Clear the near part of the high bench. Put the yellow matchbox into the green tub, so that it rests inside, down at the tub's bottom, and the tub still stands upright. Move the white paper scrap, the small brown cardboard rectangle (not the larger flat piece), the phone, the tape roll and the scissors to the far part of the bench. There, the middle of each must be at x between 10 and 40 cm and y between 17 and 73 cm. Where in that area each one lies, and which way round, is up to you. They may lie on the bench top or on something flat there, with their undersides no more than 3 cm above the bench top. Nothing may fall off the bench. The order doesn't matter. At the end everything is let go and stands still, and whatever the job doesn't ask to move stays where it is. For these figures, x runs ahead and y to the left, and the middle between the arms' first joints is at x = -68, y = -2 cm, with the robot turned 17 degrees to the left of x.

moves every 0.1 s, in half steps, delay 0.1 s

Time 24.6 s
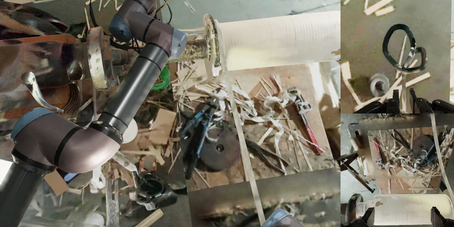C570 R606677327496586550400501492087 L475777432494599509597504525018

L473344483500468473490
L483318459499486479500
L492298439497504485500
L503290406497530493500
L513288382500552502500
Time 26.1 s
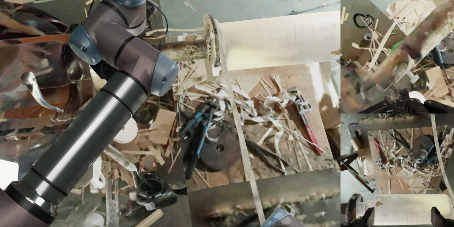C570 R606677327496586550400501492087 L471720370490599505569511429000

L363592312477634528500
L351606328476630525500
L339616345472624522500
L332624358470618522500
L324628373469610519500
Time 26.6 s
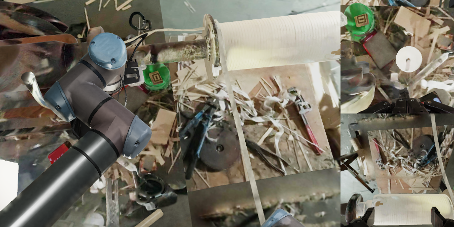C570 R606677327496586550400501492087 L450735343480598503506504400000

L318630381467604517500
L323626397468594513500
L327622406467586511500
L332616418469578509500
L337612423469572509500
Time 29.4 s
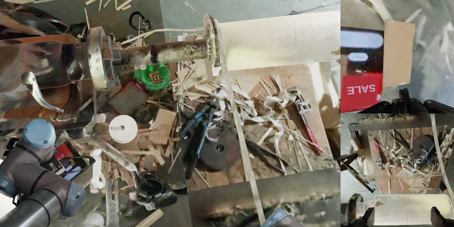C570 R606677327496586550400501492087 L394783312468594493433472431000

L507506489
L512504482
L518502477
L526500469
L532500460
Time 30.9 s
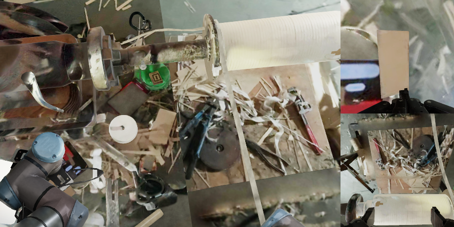C570 R606677327496586550400501492087 L400781303468594493433472431000

L539430482510506474540
L563438469516510459540
L574452464519512453540
L577462462520514449533
L558474471515510462522
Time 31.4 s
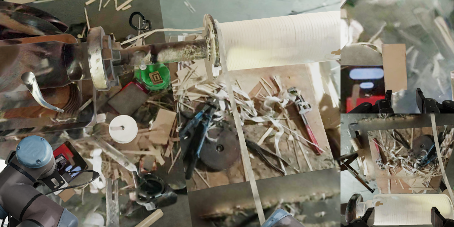C570 R606677327496586550400501492087 L407771300484599501427488432041

L539484480510508474521
L523492489506504485508
L512496493504502493500
L507498496
L505500497
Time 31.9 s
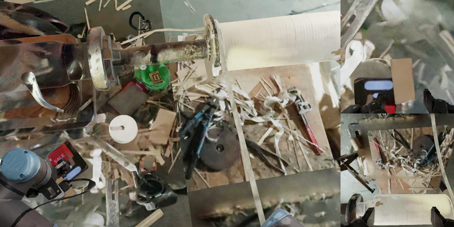C570 R606677327496586550400501492087 L412769298495600505425499434062

hold
hold
hold
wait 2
L517508479501492502500
L535516455505482505500
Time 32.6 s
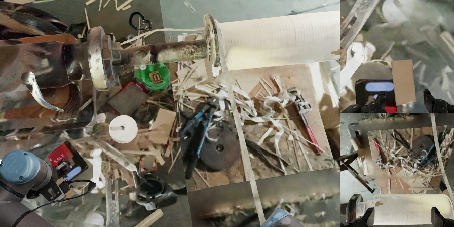C570 R606677327496586550400501492087 L412770297495600506425500434062

L538542453505482505500
L532566460505484505500
L518572475503490503500
L507572489
L501556496
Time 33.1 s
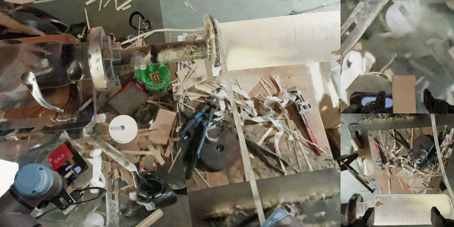C570 R606677327496586550400501492087 L417777292492599507430500429062

L498540500
L498528500
L498520500
L498516501
L498512501
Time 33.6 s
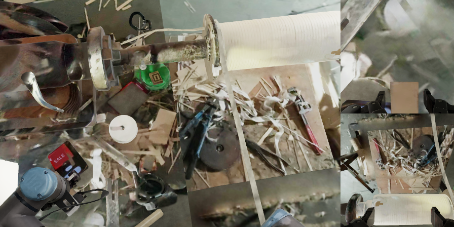C570 R606677327496586550400501492087 L417782292492599508430500428062

L498508501
L498506501
L498504500500500500460
L498502500500500500460
L498502500500500500460
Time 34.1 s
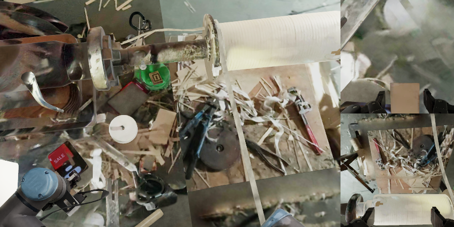C570 R606677327496586550400501492087 L417784292492599508430500428062

hold
L500500500500500500460
L500500500500500500467
L500498500500500500478
L500498500500500500478
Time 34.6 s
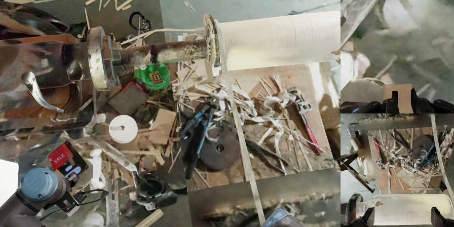C570 R606677327496586550400501492087 L417784292492599508430500428020

L500500500500500500480
L500500500500500500480
L502500500500500500480
L502500500
L502500500
hold
L500500500
L500500500
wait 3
L482502488
L465504473
L451484462
L443466454
L472432479502502500490
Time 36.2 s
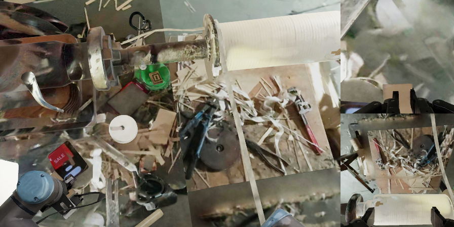C570 R606677327496586550400501492087 L413783289492599508430500428019

L503404505
L542372539507504504490
L571344564509504506490
L593332584513504507490
L609326597513506507490
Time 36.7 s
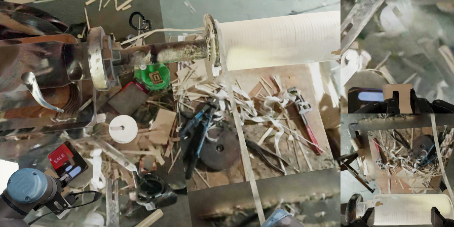C570 R606677327496586550400501492087 L417766293491599510429501429019

L618330610513506507490
L626336618513506507490
L630346627513506507490
L633354634513504507490
L636362641511502507490
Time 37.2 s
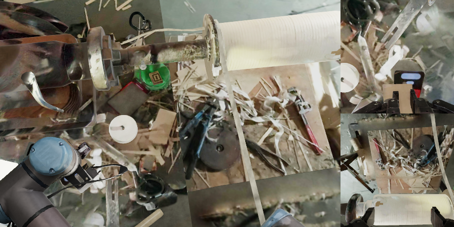C570 R606677327496586550400501492087 L435741310487598517427503432019

L636370647511502507490
L636378655511498505490
L637386661511498505490
L633396671512494503490
L629404678510490500490
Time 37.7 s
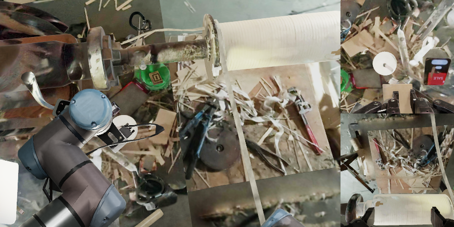C570 R606677327496586550400501492087 L456722333485596523427505432019

L622418689511484498490
L614430699509480496490
L601452710510472492490
L591470718509466490490
L571496724508458485490
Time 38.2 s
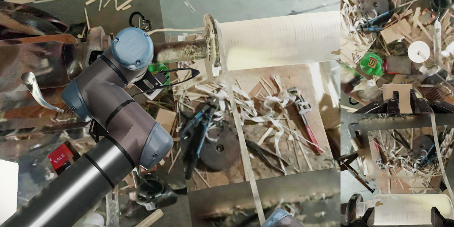C570 R606677327496586550400501492087 L474711363484595527434510425019

L556518727507452481490
L540548725505444477490
L526570724506440475490
L513592706504440476490
L504608692502442476490
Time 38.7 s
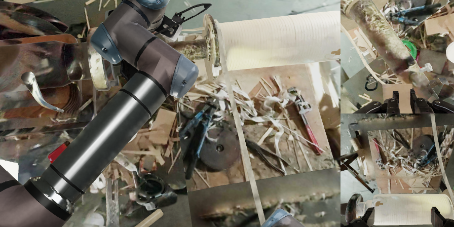C570 R606677327496586550400501492087 L482716397487596526458518411019

L497626672499446477490
L494640659499450479490
L493658642496456481490
L495670628495462485490
L499686609493478488490
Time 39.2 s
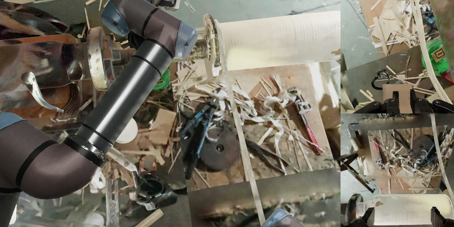C570 R606677327496586550400501492087 L482736422491597523485521403019

L501700591491492494490
L511696558485528501490
L520690529480558508490
L524658502479580511490
L526628484479590511490
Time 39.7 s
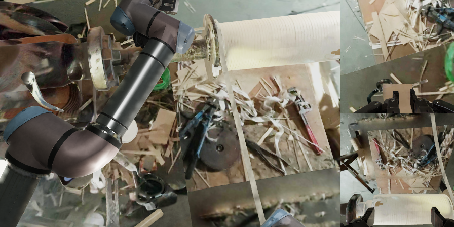C570 R606677327496586550400501492087 L483764432493598516476514404019

L526598475481588510490
L527576471482584508490
L534566469484578508490
L539562466484574507490
L544550471488556506490
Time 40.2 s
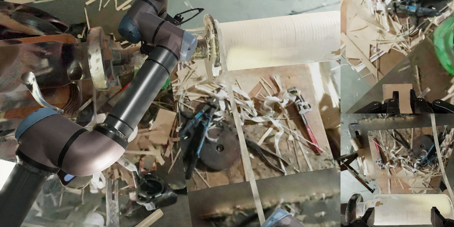C570 R606677327496586550400501492087 L488777428494599510436504423019

L547542476493538503490
L535528483496522501490
L525518489498512500490
L514510495498506500490
L509506498
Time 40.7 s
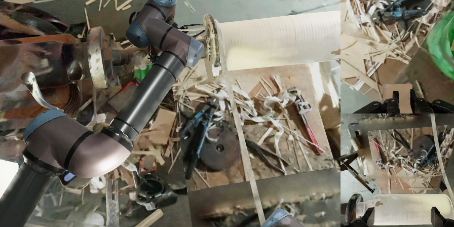C570 R606677327496586550400501492087 L493782425494600507425501434019

L504504499
hold
hold
hold
hold
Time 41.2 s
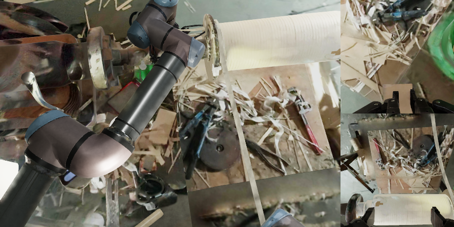C570 R606677327496586550400501492087 L493782425494600507424500435019

hold
hold
L500500500502500500514
L500500500502500500514
L500498502502500500514
L500492502502500500514
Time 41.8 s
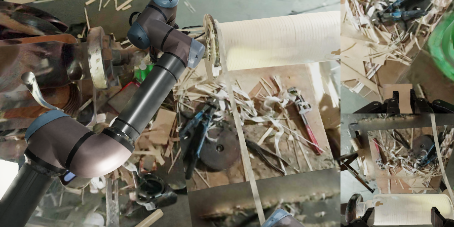C570 R606677327496586550400501492087 L493783425494600507424500435026

L500494502500500500507
L500496502
hold
hold
L499508498
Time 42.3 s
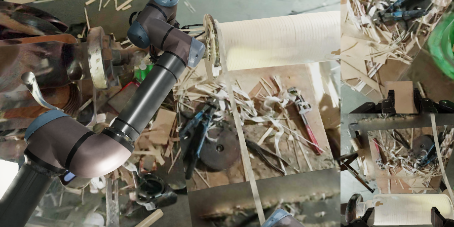C570 R606677327496586550400501492087 L494782425494600508424501435033

L499506498
L499504498
hold
hold
hold
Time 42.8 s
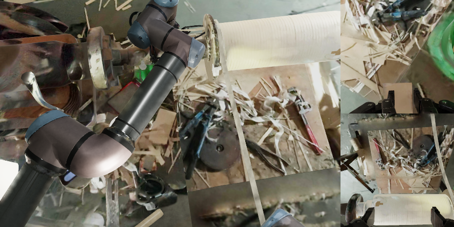C570 R606677327496586550400501492087 L493783425494600507424500435033

L501494502
L501492502
L501494502
L501496502
hold
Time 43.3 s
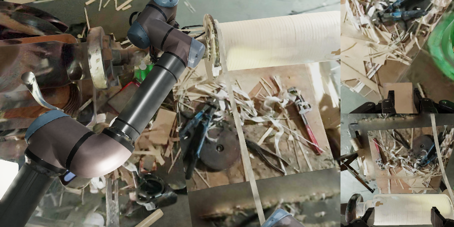C570 R606677327496586550400501492087 L493782425494600507424500435033

hold
L499506498
L499508498
L499506498
hold
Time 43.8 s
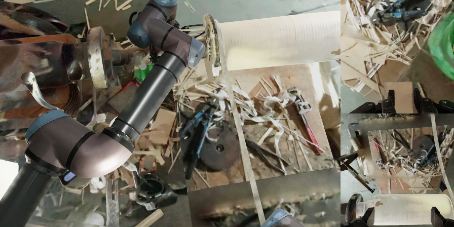C570 R606677327496586550400501492087 L493782425494600507424500435033

hold
hold
L501494502
L501494502
L501496502
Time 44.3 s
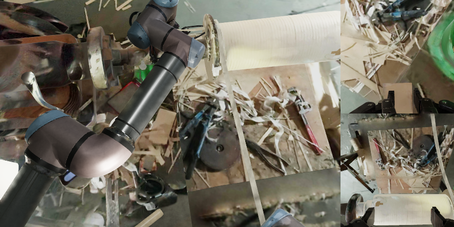C570 R606677327496586550400501492087 L493783425494600507424500435033

hold
hold
L499508498
L499506498
L499504498
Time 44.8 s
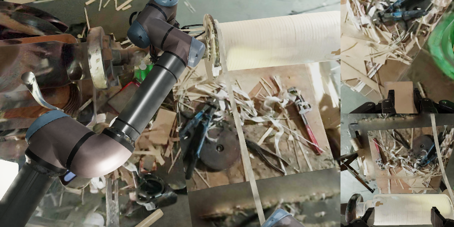C570 R606677327496586550400501492087 L493782425494600507424500435033

hold
hold
L501494502
L501494502
L497480505504490499500
